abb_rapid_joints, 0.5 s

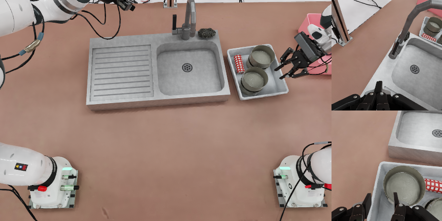R joints 10 2 -19 -138 36 114 -138, 408 -464 177, -21 57 -79, 95 30 -3, 42. L joints -11 17 -13 -105 -39 142 60, 649 180 316, 23 -58 -78, -84 -52 15, 0. Camera -99 33 1037, 36 1 -93, 0 -100 -1
T_ROB_R: MoveAbsJ [9.7,1.8,-18.6,-138.2,35.8,113.9,-138.0], vmax, fine, tool0;
T_ROB_R: g_MoveTo 41.6;
T_ROB_L: MoveAbsJ [-11.4,17.1,-13.2,-104.8,-38.8,141.9,59.5], vmax, fine, tool0;
T_ROB_L: g_MoveTo 0.3;

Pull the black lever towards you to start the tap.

T_ROB_R: MoveAbsJ [11.0,4.6,-17.2,-140.3,40.7,118.4,-142.9], vmax, fine, tool0;
T_ROB_R: g_MoveTo 41.3;
T_ROB_L: MoveAbsJ [-10.2,33.5,-19.7,-90.1,-46.1,144.4,78.5], vmax, fine, tool0;
T_ROB_L: g_MoveTo 0.4;
